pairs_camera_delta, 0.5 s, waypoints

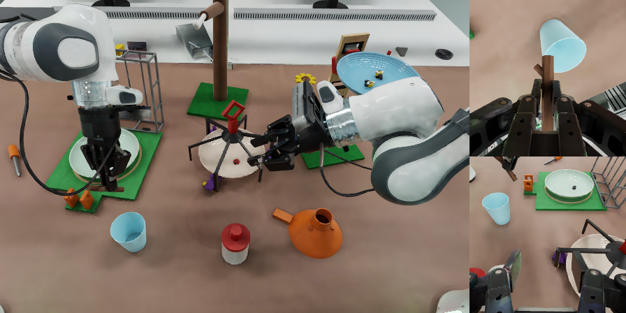R 44 -10 678, -82 27 50, 14 -76 64, 52. L -277 62 669, -1 95 33, 88 16 -44, 12. Camera 728, 3 -65 -76

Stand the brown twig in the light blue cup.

L: position x=+27 y=+26 z=-49 rotation rx=-10.0 ry=-24.6 rz=-6.2 grip=-12
